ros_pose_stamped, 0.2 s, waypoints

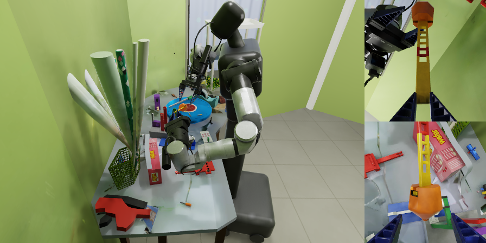R 253 87 293, 24 62 -75, 97 -13 20, 59. L 264 266 331, 25 -97 6, 84 19 -52, 17. Camera 58 1124 886, 17 -81 -57, -98 -20 0
right_pose: {position: {x: 0.2533, y: 0.0871, z: 0.2932}, orientation: {x: -0.681, y: -0.639, z: -0.322, w: 0.154}}
right_gripper: {position: 0.0594}
left_pose: {position: {x: 0.2642, y: 0.2662, z: 0.3315}, orientation: {x: 0.259, y: 0.636, z: -0.583, w: 0.434}}
left_gripper: {position: 0.0174}

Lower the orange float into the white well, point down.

right_pose: {position: {x: 0.2518, y: 0.0837, z: 0.2981}, orientation: {x: -0.680, y: -0.640, z: -0.322, w: 0.154}}
right_gripper: {position: 0.0604}
left_gripper: {position: 0.0000}
